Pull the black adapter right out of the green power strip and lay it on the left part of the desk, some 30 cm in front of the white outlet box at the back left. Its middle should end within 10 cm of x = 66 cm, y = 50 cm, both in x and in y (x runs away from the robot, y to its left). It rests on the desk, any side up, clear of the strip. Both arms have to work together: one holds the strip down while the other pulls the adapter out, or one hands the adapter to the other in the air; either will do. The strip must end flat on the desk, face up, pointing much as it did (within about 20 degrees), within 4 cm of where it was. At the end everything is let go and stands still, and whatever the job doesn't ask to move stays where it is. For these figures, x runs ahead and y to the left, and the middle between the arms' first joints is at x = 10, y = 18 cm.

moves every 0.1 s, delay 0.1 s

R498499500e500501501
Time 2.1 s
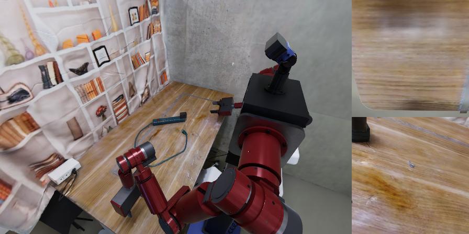C538 R573682512416536540531472591078e693649455 L459681326499600499546501589078e499660303

R494497498500499502500e498503504
R487494496499497505500e497506508
R482493495498496506500e494510512
R477490493499496507500e492513515
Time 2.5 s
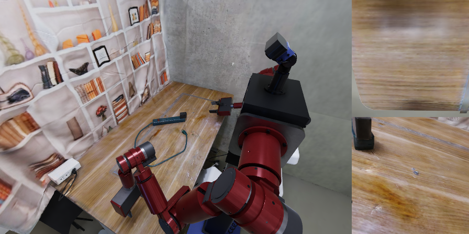C538 R569680511413533537530474592078e692651457 L459681326499600499546501589078e499660303

R473488491498494508500e490515519
R470487488498492509500e488516523
R468485486498492509500e486517525
R467486485498491508500e483517528
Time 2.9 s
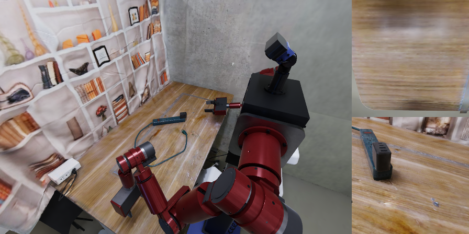C538 R557675506407523527523481595078e688657465 L459681326499600499546501589078e499660303

R466486483497489508500e481516531
R467488483497488507500e480514532
R469489483497488506500e478512533
R472493483498488504500e478510534
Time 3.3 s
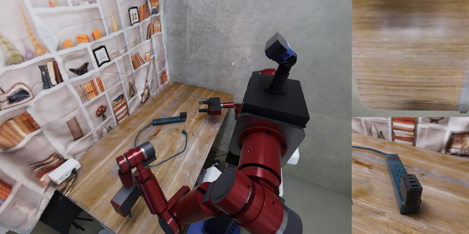C538 R542670497401512508506490599078e679664480 L459681326499600499546501589078e499660303

R473496485498488503500e476508534
R475500488498489501500e475506534
R478503493499490498500e476503534
R480506496499490496500e476500533
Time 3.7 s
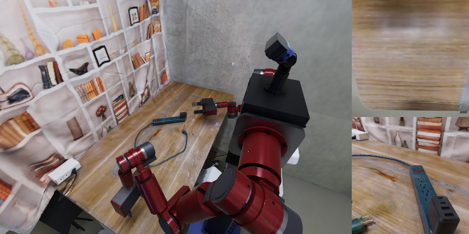C538 R532670491401511492491494599078e670666493 L459681326499600499546501589078e499660303

R482508503500492495500e477499528
R483509509501495495500e479495529
R486510512501496494500e481493528
R488511515500497493500e483492526
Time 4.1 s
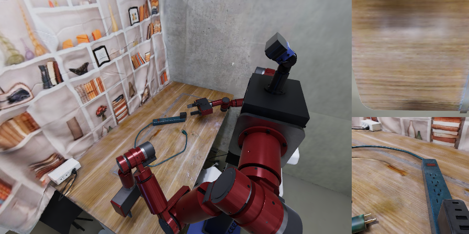C538 R525675492404519481480496598078e661665506 L459681326499600499546501589078e499660303

R489510519501499493500e484491523
R491510521501500493500e487491521
R493508521501501494500e489491518
R494506520501502495500e491492515
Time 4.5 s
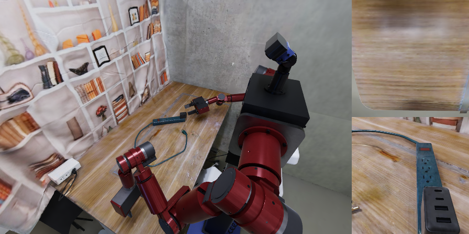C538 R521680499407530479478499598078e655661515 L459681326499600499546501589078e499660303

R496504517501502496500e493493511
R497503513500501497500e495495508
R498501508e497497505
R499500503e499499502
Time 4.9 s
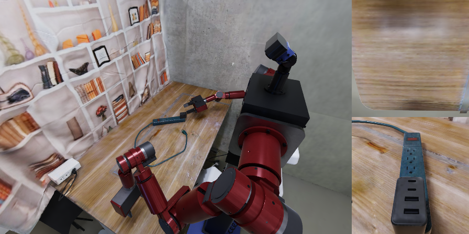C538 R520682506408535481480500598078e652658520 L459681326499600499546501589078e499660303

hold
hold
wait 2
R496504499
R493508498500501501500
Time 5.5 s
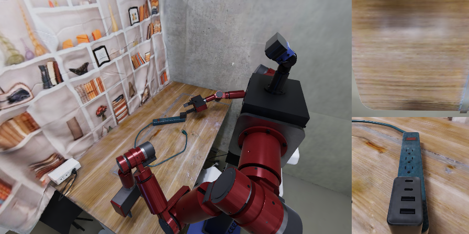C538 R519683506408535481480499598078e651659519 L459681326499600499546501589078e499660303

R491509497500501501492
R491510496500501501492
R491508497500501502491
R492509496499500501493
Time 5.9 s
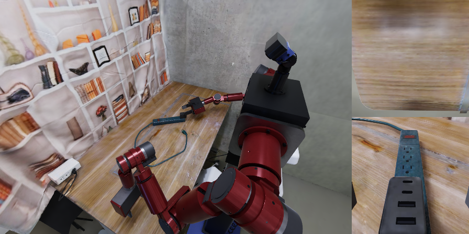C538 R515687505407533483482498598067e648662516 L459681326499600499546501589078e499660303

R492509496499500501492
R491509497499501501493
R491509497499501501491
R491509497499500502493
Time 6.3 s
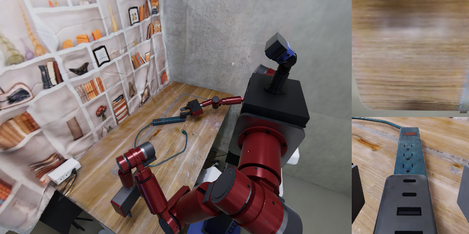C538 R512691504407532484482499598056e645666510 L459681326499600499546501589078e499660303

R491509497499500502492
R491509496499501501493
R491509496499501501486
R492508497500500501487
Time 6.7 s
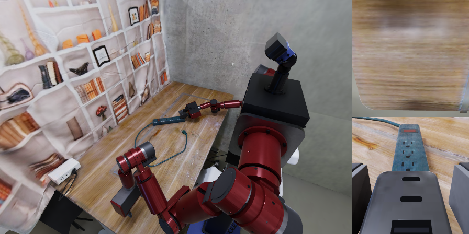C538 R509695503406530484483499598046e642670504 L459681326499600499546501589078e499660303

R494505498499500501495
R496503499
R497503499
R498503499
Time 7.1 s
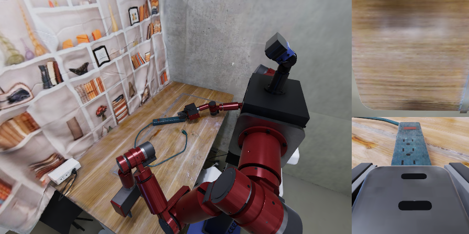C538 R506697503406529484483499599038e639672500 L459681326499600499546501589078e499660303

R499502500
R500502500
hold
R500500500500500500463
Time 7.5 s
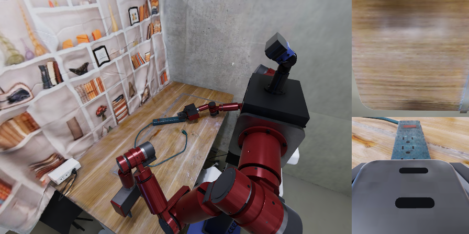C538 R506698503406529484483500599038e638672499 L459681326499600499546501589078e499660303

R500500500500500500463
R500500500500500500472
R500500500500500500472
R500500500500500500472
R500500500501500498490
R500500500501500496490
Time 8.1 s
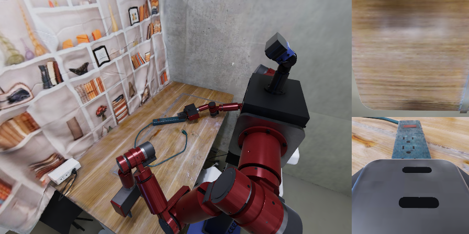C538 R506698503406530484483500599029e638671501 L459681326499600499546501589078e499660303

R500499500501500494490
R500498501501500493490
R501498503502500494490
R500499503503500495490
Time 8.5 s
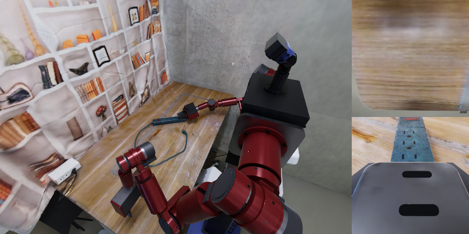C538 R506697502409538484484501599030e637665512 L459681326499600499546501589078e499660303

R500500502502499495490
R500499502501500495490
R500499502501500495490
R499498501501500495490
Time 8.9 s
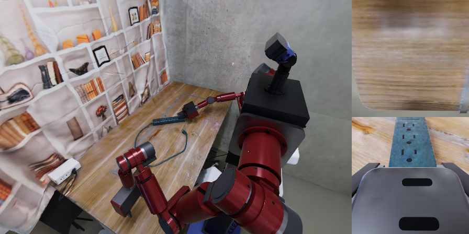C538 R506697502413546485483500598030e634659520 L459681326499600499546501589078e499660303

R499499501501500495490
R499499501501500494490
R500500501502501492490
R499499500502500492490
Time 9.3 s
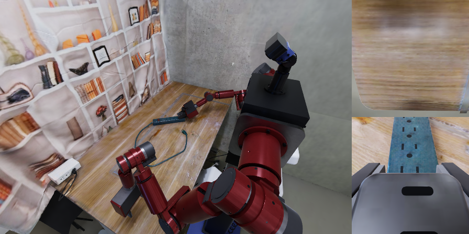C538 R506698503417554486483500599030e631657522 L459681326499600499546501589078e499660303

R499499500501500491490
R499499500502500490490
R498498500502500490490
R499499500502500489490
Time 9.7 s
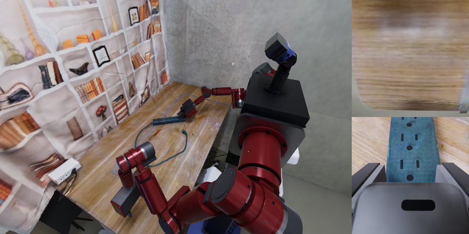C538 R507698503428568488483500598029e623654524 L459681326499600499546501589078e499660303

R498499501502500489490
R498498500502500489490
R497495500500500499490
R496492500499500509490
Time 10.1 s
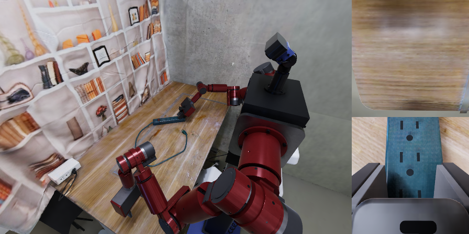C538 R506698502436576489482500598030e616651525 L459681326499600499546501589078e499660303

R502494500499500505490
R502492500
R500487501
R500485501
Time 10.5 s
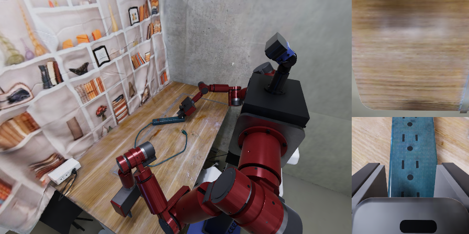C538 R506694502433573488482500598030e618651525 L459681326499600499546501589078e499660303

R499491501
R499497500
hold
hold
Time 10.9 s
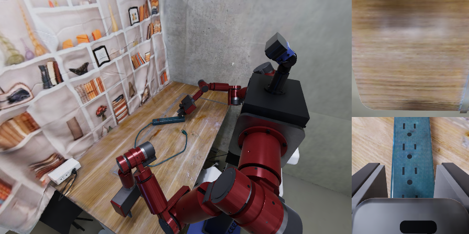C538 R506692503433573488482500598030e619651526 L459681326499600499546501589078e499659304

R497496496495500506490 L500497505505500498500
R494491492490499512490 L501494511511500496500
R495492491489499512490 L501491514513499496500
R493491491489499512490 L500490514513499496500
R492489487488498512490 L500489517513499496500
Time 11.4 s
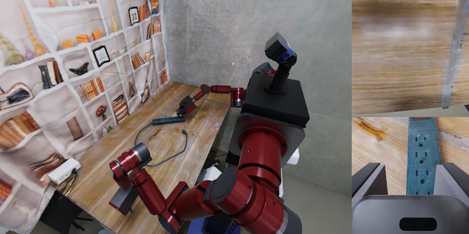C538 R503687499422558478480510597029e624655524 L460679331505599515545484588078e498658306

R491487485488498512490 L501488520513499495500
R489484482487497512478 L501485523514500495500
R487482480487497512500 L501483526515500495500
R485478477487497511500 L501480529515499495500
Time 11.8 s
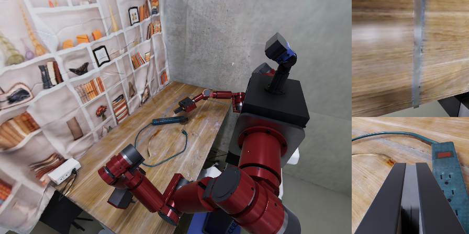C538 R498679493414537465473523593000e626661517 L460673340512593535542463583078e498656311

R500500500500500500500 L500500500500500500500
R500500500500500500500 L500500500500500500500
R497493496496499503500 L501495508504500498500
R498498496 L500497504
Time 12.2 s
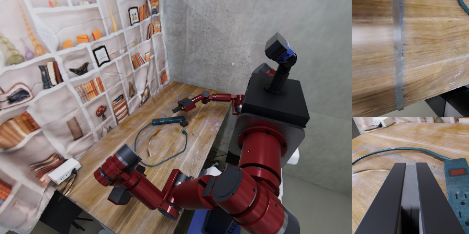C538 R496676489412528461469529591000e625664513 L460670344515589543541455579078e497654314

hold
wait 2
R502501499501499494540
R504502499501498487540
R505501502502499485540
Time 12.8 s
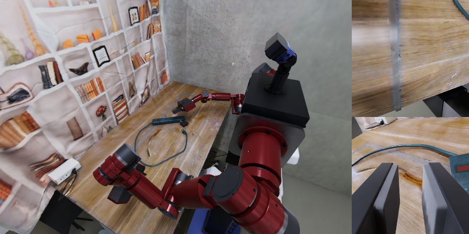C538 R497676488415535460471532590025e623662515 L461670344515589543541455579078e497654314

R505501502503501485540
R505501502504502486527
R506501502505503486508
R508501501505506486500
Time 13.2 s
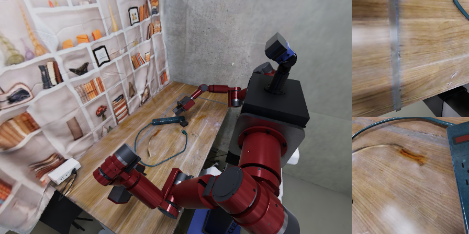C538 R500678488425556463480534592077e617652524 L461670344515589543541455579078e497654314

R509501501505507487500
R511502500505508488500
R511502499505511488500
R506500499503506494500
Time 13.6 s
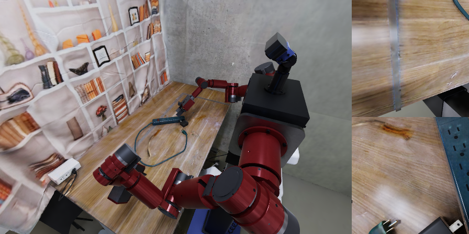C538 R505681489437575479503529596078e611645528 L461670344515589543541455579078e497654314

R505500498502506495500
R512505499503511491500
R507501497503508494500e489503492
R507501498502507495500e490506490
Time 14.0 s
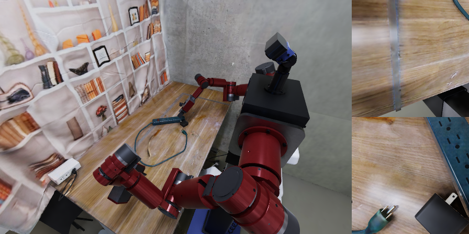C538 R509682489443582490517523596078e606643527 L461670344515589543541455579078e497654314

R509503496501509494500
R509503497501509494500
R508502498501509494500
R507502498502509495500
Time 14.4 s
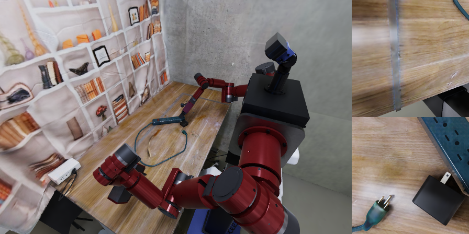C538 R513683488450586498531520593078e602643524 L461670344515589543541455579078e497654314

R506502498502508496500e490506487
R505501498501505496500e492508487
R504502496499506496500
R504502498500507496500
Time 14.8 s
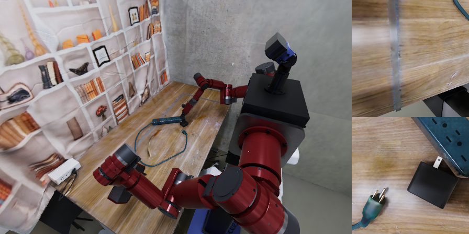C538 R516684488456590506543515589078e598644520 L461670344515589543541455579078e497654314

R504501498501506497500
R504501498501506497500
R503501499500504497500e495506489
R502500499500504498500e495507488
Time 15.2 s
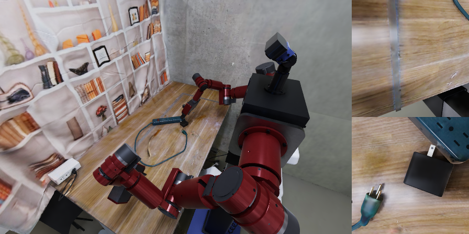C538 R518685488462592511552512585078e594644517 L461670344515589543541455579078e497654314

R503502497500505497500
R503501498500506497500
R502500499500505498500
R502501499500504498500
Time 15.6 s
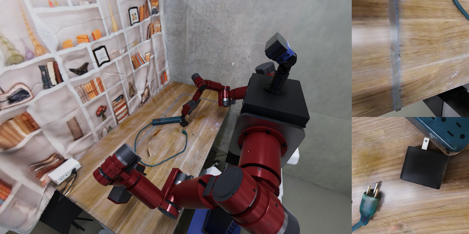C538 R519685487467593514559509580078e592645513 L461670344515589543541455579078e497654314

R502501499501504498500
R502501499501504498500
R502500499500505497500e495502492
R502500500500505497500e494502491
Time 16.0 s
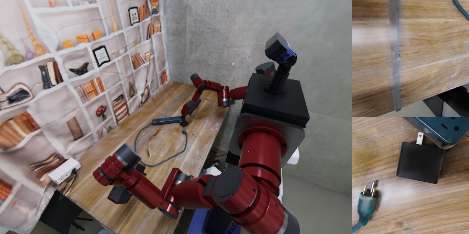C538 R520686488472594517566505575078e590645511 L461670344515589543541455579078e497654314

R501501498499505498500
R502501499500505497500
R501500499500503498500
R501500499500504498500
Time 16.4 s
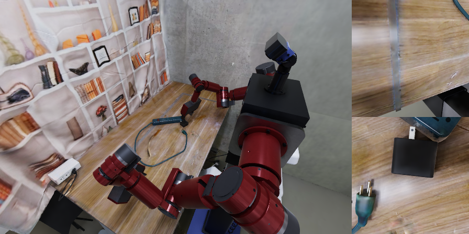C538 R521686487477596519571503571078e587645508 L461670344515589543541455579078e497654314

R502501500500507497500
R501500499500507497500
R502500499500506497500
R501500499500503498500
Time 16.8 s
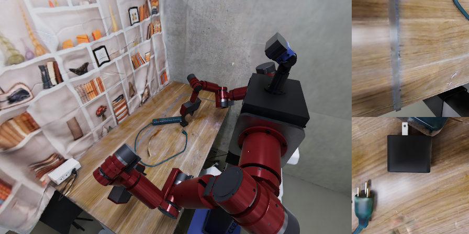C538 R522687487483596521577500564078e585644507 L461670344515589543541455579078e497654314

hold
hold
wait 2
R498506501
R497511502
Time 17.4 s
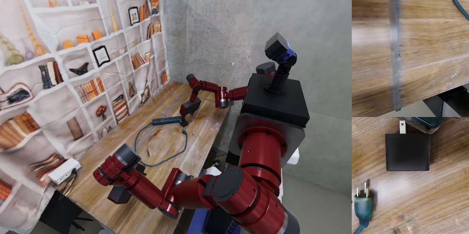C538 R522687487484597521578499563078e585643506 L461670344515589543541455579078e497654314

R498510502
R498511502
R498513503
R499511502
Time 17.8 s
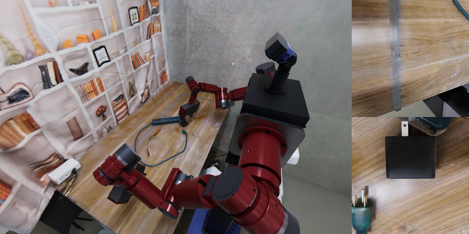C538 R520692488484597521578499563078e586645505 L461670344515589543541455579078e497654314

R498511502
R497513502
R499511502
R499510502
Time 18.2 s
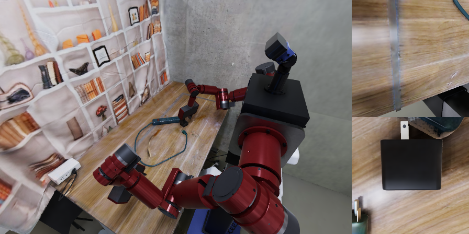C538 R519697489484597521578499563078e586646505 L461670344515589543541455579078e497654314

R498512503e502499504
R499513503e502499505
R499512505
R499512503
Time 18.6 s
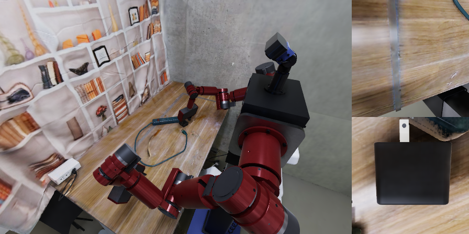C538 R518702490484597521578499563078e587646506 L461670345515589543541455579078e497654314

R499513503
R499513503
R499513502
R499507501500499500460
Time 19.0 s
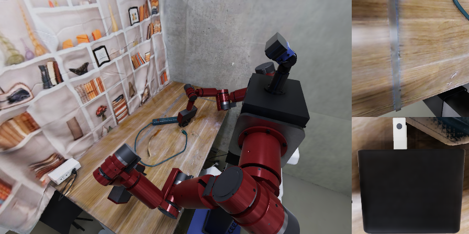C538 R517708491484597521578499563078e588648505 L461670345515589543541455579078e497654314

R500502500500499500460
R501500500500500500460
R501500500500500500460
R500501501500500500460
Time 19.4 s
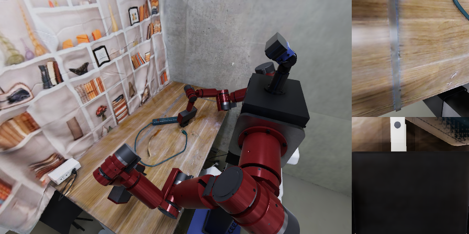C538 R517708491484597521577499563053e588648505 L461670345515589543541455579078e497654314

R500500501500500500460
R501495500
R501490499
R500481499
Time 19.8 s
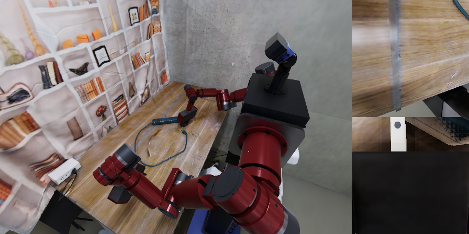C538 R518707491484597521577499563053e588648505 L461670345515589543541455579078e497654314

R501473498
R500468498
R500466498
R500470498
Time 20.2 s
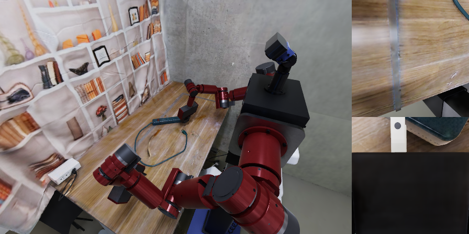C538 R519694490485597521577499563053e585644507 L461670345515589543541455579078e497654314

R499475498
R500486499
R499496500
hold
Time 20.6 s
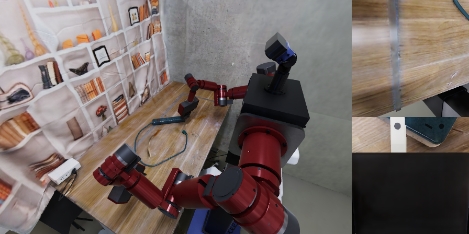C538 R519687490484597521577499563053e584641508 L461670345515589543541455579078e497654314

hold
R498499494500497502490 L500499503501500500478
R495497489500495504490 L501498506501501499478
R495497488500494504490 L502498507500501499492
